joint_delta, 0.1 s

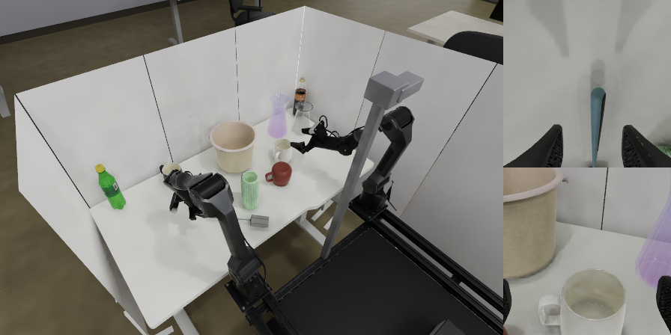R joints 2 85 -21 -22 -47 8, 362 -223 182, 90 34 -28, 36 -93 4, 99. L joints 8 109 -70 -20 66 -30, 319 285 79, -15 -34 -93, 76 -64 11, 38. Camera -351 527 1049, 57 -39 -72, -57 -82 0

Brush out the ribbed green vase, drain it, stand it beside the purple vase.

R567485526529535490501 L500500500500500500501
